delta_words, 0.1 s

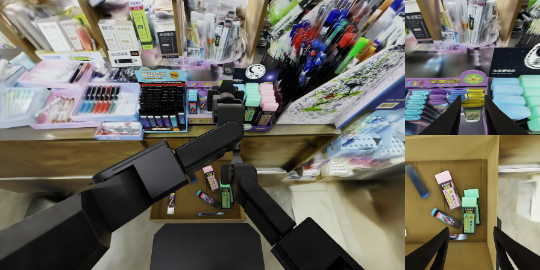R 117 679 214, -1 96 27, 100 1 0, 57. L 65 433 421, 0 42 91, 100 2 -1, 29. Base. Camera 882, 0 86 50, 100 0 0

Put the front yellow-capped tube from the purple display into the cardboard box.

R right 5 up 19 tipaway 3 open 1 L up 25 near 14 tipaway 0 close 5 B500500500
